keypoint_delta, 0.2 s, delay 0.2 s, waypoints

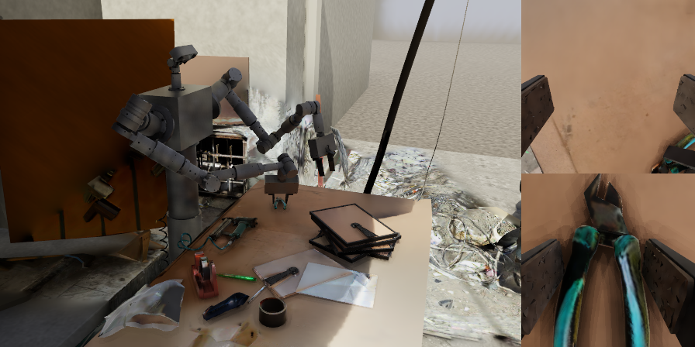R 89 853 1978, -2 86 52, 100 1 3, 52. L 301 709 1978, 20 97 -17, -64 0 -77, 78. Camera 875, 0 34 94, 100 0 0

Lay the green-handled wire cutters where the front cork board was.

R500505503508500501494500500 L502500501499499503494501496
